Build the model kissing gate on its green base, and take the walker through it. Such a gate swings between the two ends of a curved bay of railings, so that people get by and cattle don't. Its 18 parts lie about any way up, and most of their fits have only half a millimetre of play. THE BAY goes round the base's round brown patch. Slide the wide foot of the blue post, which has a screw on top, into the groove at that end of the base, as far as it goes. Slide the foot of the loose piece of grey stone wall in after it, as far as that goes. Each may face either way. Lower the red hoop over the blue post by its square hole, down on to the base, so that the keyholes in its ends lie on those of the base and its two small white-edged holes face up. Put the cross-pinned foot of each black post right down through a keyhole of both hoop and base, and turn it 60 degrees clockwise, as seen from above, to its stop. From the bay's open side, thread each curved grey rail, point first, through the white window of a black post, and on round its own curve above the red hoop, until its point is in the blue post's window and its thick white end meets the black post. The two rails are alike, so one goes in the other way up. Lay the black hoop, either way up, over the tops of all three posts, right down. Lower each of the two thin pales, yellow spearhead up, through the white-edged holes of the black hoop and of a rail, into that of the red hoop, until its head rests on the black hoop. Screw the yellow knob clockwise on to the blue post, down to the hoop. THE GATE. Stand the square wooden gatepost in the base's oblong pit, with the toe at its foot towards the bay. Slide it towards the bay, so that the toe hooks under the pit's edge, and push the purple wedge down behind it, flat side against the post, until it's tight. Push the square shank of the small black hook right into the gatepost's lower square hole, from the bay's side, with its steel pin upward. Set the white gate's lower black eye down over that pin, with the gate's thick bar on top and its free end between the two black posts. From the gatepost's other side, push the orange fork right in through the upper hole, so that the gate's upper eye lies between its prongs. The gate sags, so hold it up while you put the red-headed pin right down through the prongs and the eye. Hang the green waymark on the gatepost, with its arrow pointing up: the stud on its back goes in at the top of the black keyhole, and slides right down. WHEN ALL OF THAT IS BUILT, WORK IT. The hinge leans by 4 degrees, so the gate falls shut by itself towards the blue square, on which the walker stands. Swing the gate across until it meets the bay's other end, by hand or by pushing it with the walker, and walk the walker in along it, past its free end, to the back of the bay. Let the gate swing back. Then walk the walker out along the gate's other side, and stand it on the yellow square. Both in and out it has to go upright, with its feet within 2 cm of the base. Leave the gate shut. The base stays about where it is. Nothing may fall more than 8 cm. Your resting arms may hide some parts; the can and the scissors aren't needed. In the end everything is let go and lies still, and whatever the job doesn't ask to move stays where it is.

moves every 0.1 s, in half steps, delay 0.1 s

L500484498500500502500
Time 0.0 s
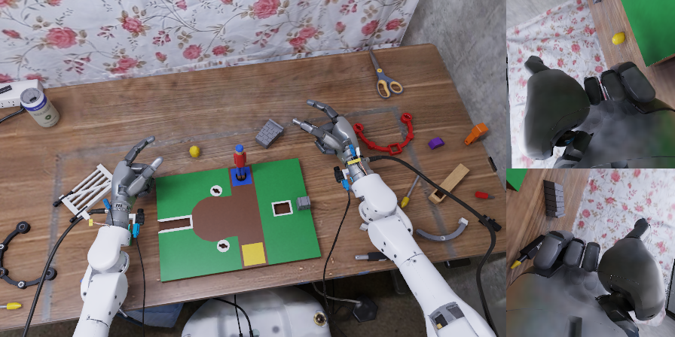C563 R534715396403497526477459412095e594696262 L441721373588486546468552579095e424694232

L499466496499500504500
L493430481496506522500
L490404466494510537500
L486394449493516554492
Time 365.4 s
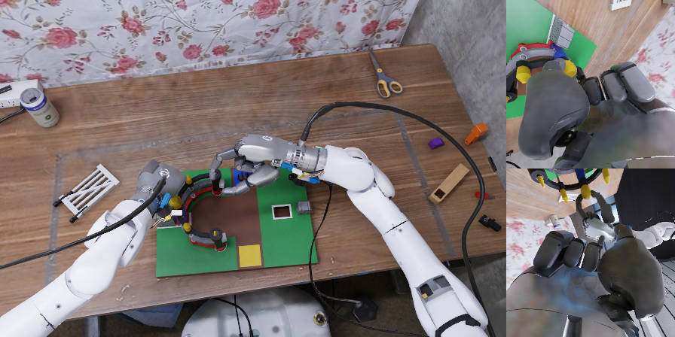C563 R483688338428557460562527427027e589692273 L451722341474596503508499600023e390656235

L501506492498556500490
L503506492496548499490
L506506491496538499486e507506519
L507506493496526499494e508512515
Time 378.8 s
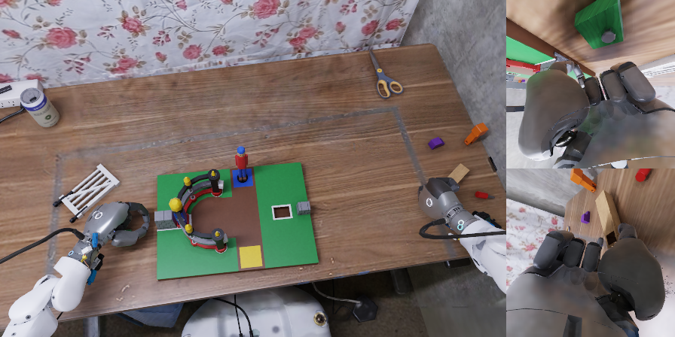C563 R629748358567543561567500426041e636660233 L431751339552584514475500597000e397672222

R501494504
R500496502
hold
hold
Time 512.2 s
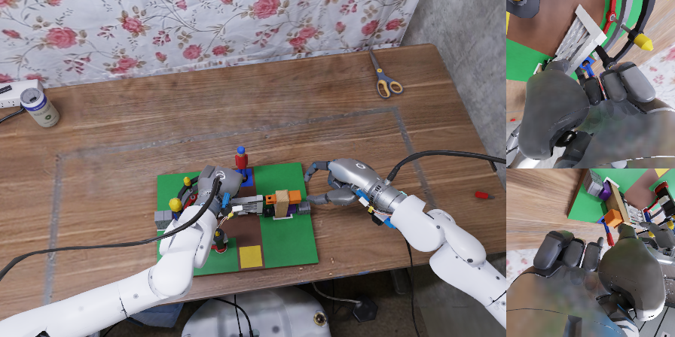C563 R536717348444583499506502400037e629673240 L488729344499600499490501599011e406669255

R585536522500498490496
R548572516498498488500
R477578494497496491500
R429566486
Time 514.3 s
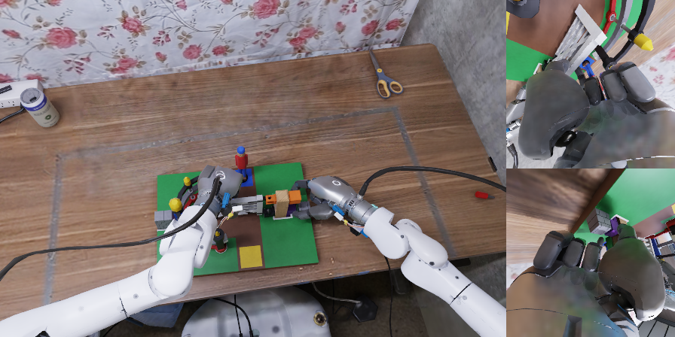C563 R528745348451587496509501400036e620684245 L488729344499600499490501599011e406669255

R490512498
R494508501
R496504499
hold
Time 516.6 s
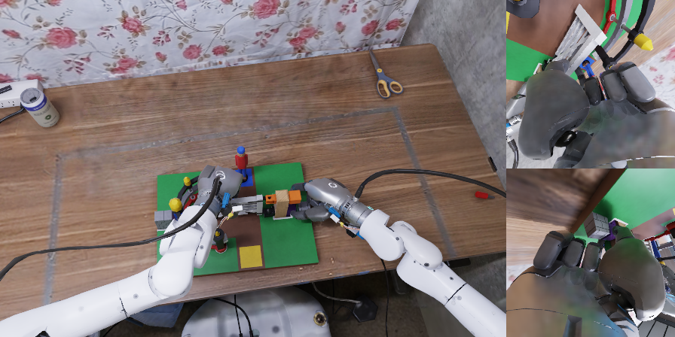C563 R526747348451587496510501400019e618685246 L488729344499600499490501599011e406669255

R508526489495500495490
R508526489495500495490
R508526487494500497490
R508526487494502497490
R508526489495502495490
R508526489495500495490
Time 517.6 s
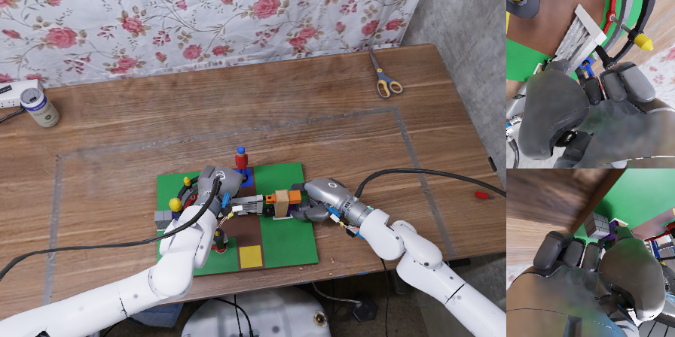C563 R526747348451587496510501400019e618685246 L488729344499600499490501599011e406669255

R508526487495500495490
R508526487495502495490
R508526487494502497490
R508526487494500497490
R508526489494500497490
R508526489495500495490
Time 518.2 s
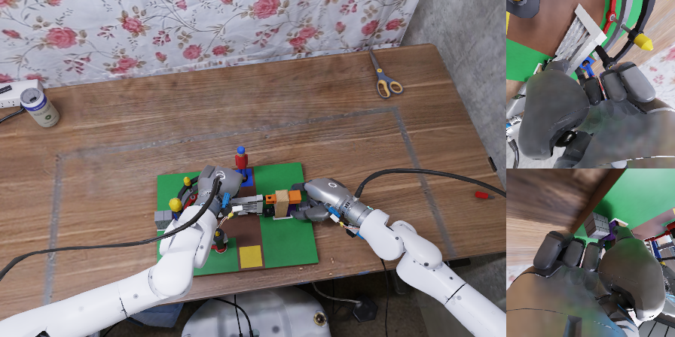C563 R526747348451587496510501400019e618685246 L488729344499600499490501599011e406669255

R508526487495500495490
R508526487494500497490
R505514493496500497490
R500504498500500498490
R500506498
R502506498
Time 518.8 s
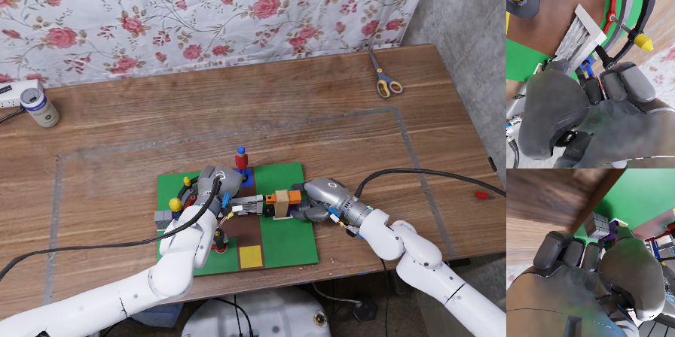C563 R526747348451587496510501400019e618685246 L488729344499600499490501599011e406669255

R502508498498500500520
R503508496498500500520
R503508496498502498514
hold
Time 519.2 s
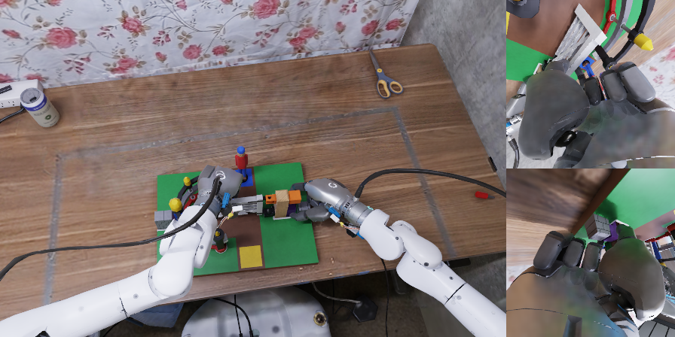C563 R526747348451587496510500400032e618685246 L488729344499600499490501599011e406669255

R496500497
hold
hold
R506492501
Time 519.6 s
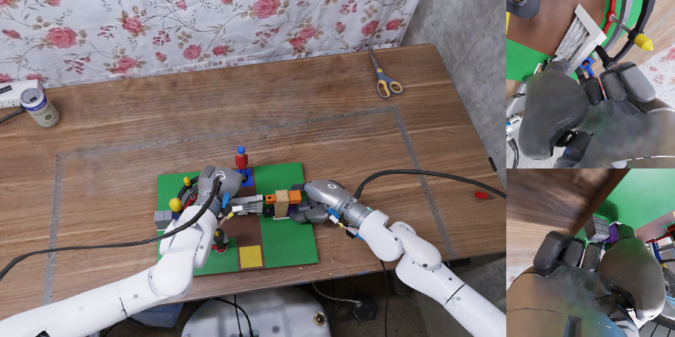C563 R526748348452588496509500400033e619685246 L488729344499600499490501599011e406669255

R508484501
R513476504
R517474507
R521468506
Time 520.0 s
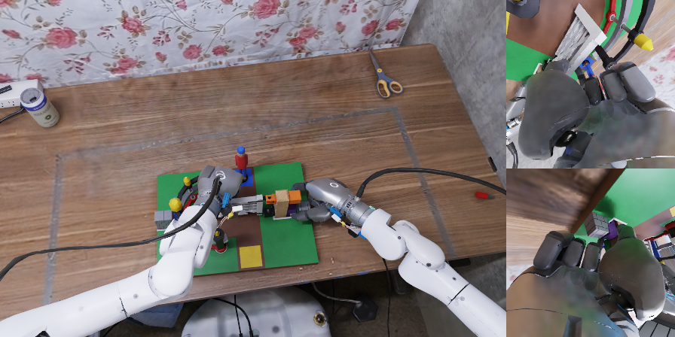C563 R527745347452587495509500400033e620684245 L488729344499600499490501599011e406669255

R523464506
R519470505
R513480504
R508492501
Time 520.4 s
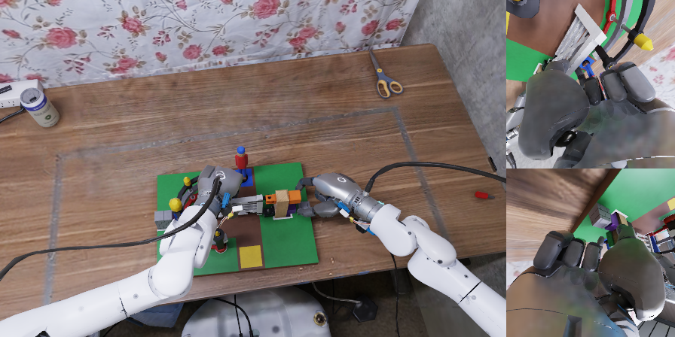C563 R530740348452588495509500400033e623681245 L488729344499600499490501599011e406669255

R504496503
R504498503
R502498502
R502498502
R502498502
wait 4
R512490502501500496500
R524480502501498492500
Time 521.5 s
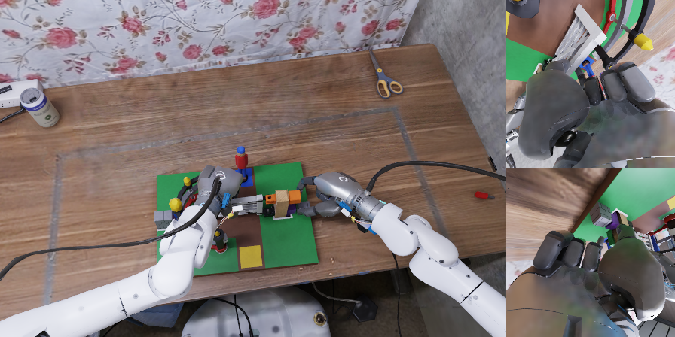C563 R532739348453588495509500400033e624679245 L488729344499600499490501599011e406669255

R563480509504500478500
R595486512504500466500
R621494516505500458500
R633498518505500456500
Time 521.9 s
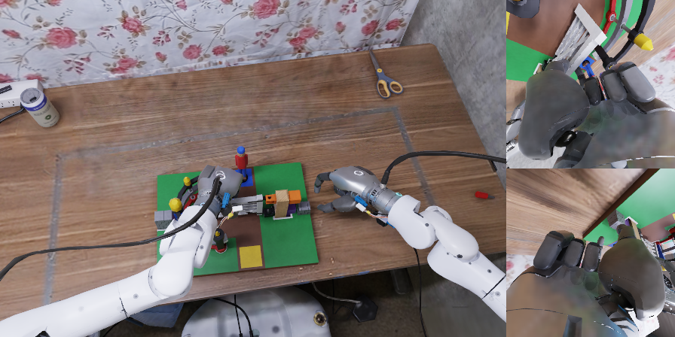C563 R546736350469595497510500400033e630670245 L488729344499600499490501599011e406669255

R639504517504502454500
R639506515502504454500
R639510515501506456496e511480486
R641512516501506456500e503500482
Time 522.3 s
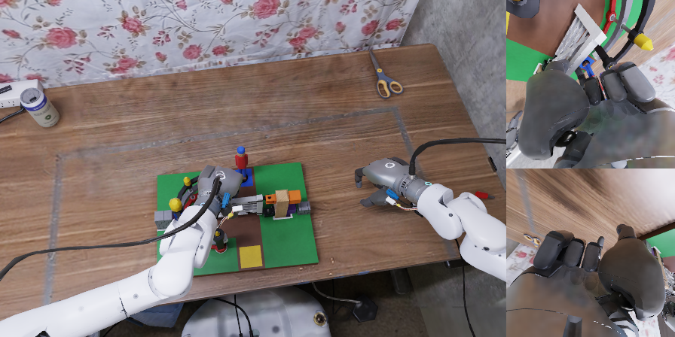C563 R574736353502600500508499400033e636657246 L488729344499600499490501599011e406669255

R639512515501508460500
R637508517501508458500
R639512515499508457500e500498500
R638516513499508457500e496514499
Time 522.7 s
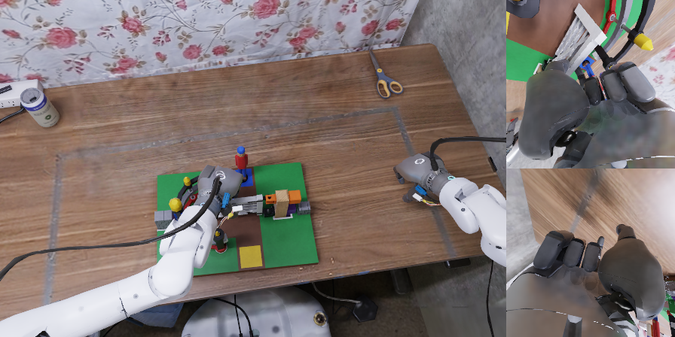C563 R603739357534594500503498400032e637654245 L488729344499600499490501599011e406669255

R633518514501510460500
R630520514501510460500
R618522508498510463500e492522511
R605524503499510467500e487538504
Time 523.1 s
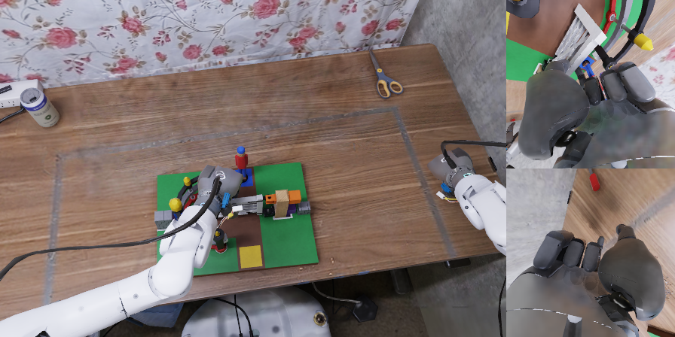C563 R631741360560580497497499400032e636655246 L488729344499600499490501599011e406669255

R579526503500508478500
R563524500499506484500
R541520499500504490500
R525518498e489530494
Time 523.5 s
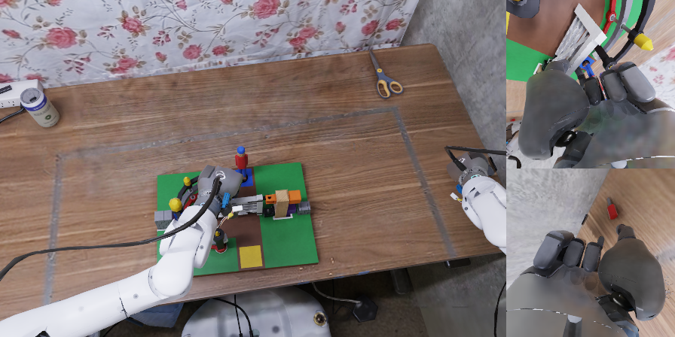C563 R647744361572569494491500400032e634660248 L488729344499600499490501599011e406669255

R509514497e491526492
R504506499
hold
hold
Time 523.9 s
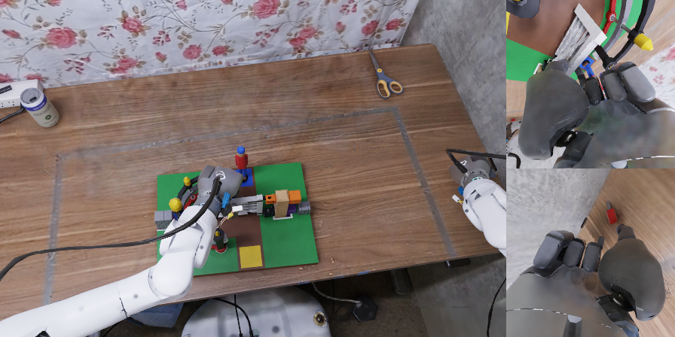C563 R649746361573568494491500400032e633663247 L488729344499600499490501599011e406669255

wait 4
R503506496500502500500
R505512495498504498500
R513522492
R517528493
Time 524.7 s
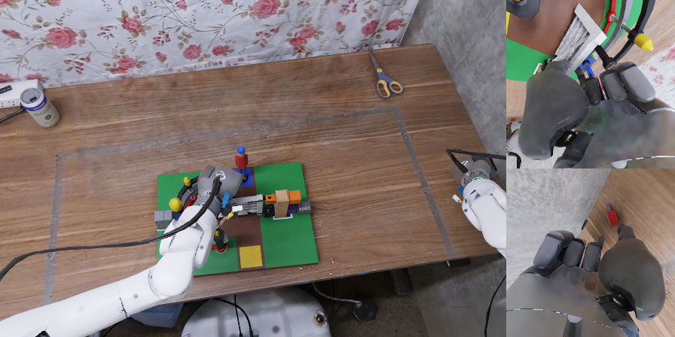C563 R650747361573568493489500401032e633664247 L488729344499600499490501599011e406669255

R522528491
R521526493e493518495
R519522495e493518495
R519518497
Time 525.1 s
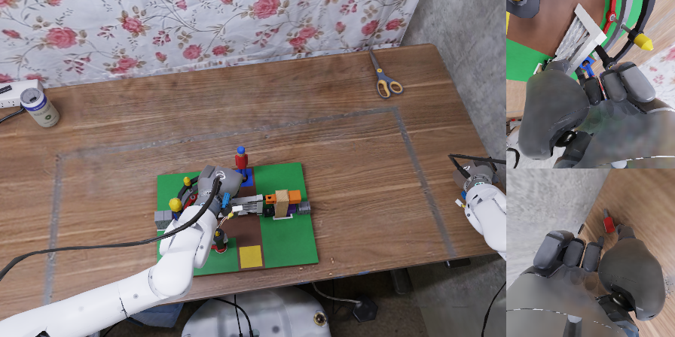C563 R654753360574567492490500401032e632666247 L488729344499600499490501599011e406669255

R516510501
R512510498
R505510497
R501506496
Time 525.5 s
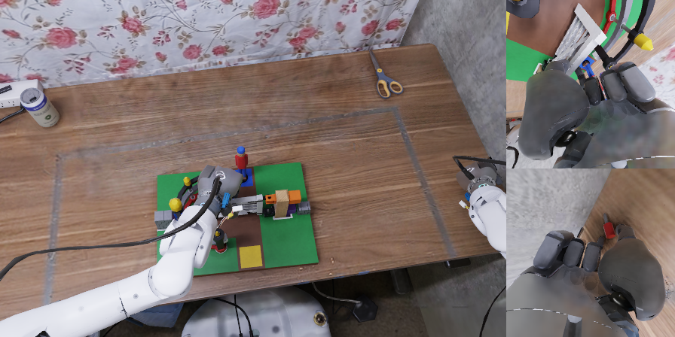C563 R657754360573567492489500401032e631668247 L488729344499600499490501599011e406669255

R496504497
R496504497
R498504498
R498504498
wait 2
R500500500500500500469
R500500500500500500469
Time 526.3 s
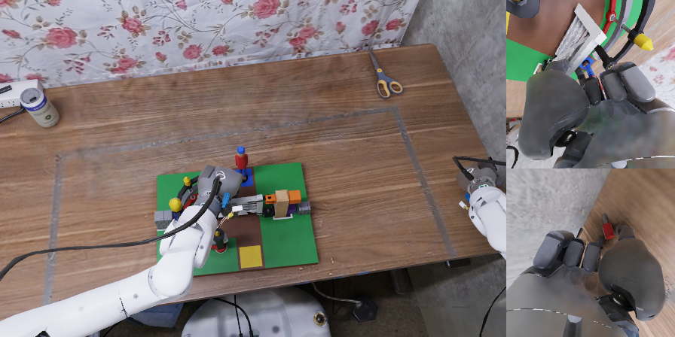C563 R657755360573567492489500401023e631668247 L488729344499600499490501599011e406669255

R500500500500500500488
R500500500500500500488
R500500500500500500488
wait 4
R500486500
R500472500
R498458502500500502490
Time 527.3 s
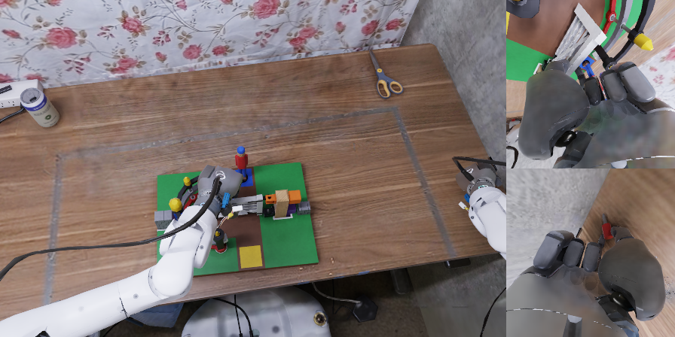C563 R656754359573568492489499401014e632667246 L488729344499600499490501599011e406669255

R493450503
R465444502494500513490
R435444499490502523490
R406434502487500530490e501494506
